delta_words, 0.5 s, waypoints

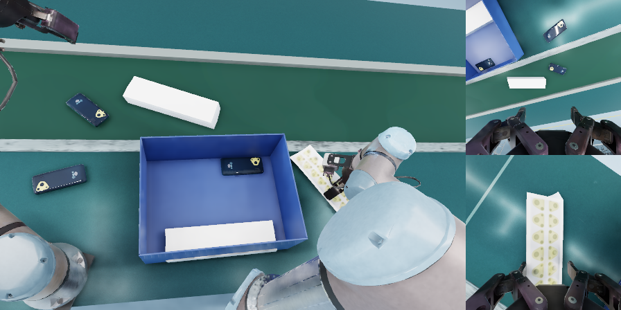R 461 825 320, 0 100 0, -78 0 -62, 80. L -261 431 439, 13 86 49, -97 0 25, 87. Camera 862, 15 88 44, 99 -16 0

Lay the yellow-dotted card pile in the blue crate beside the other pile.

R down 25 open 1
